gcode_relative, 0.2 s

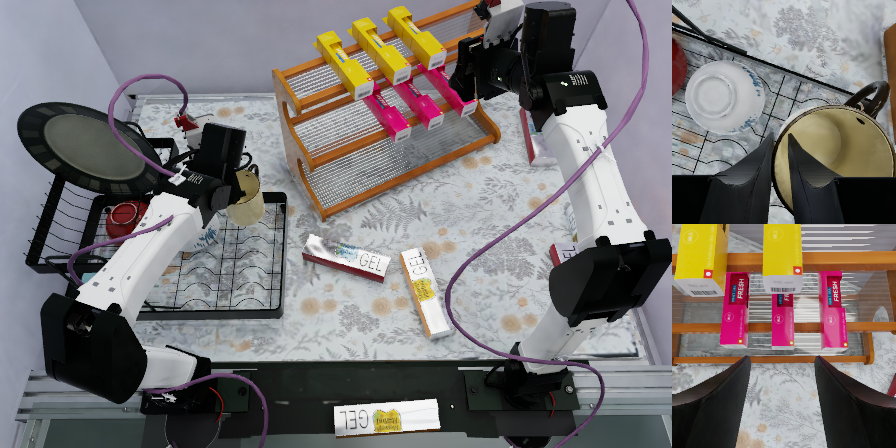R 468 -196 338, 80 41 -43, 45 -89 -1, 52. L 341 258 181, 69 27 -67, 35 -94 -2, 11. Camera -183 23 941, 50 1 -86, -1 -100 -2

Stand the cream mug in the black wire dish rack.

T1 G91 G1 X0.0 Y0.0 Z0.0 A0.0 B0.0 C0.0 S52.4
T2 G91 G1 X-15.1 Y0.3 Z-0.2 A0.2 B0.1 C0.1 S0.0
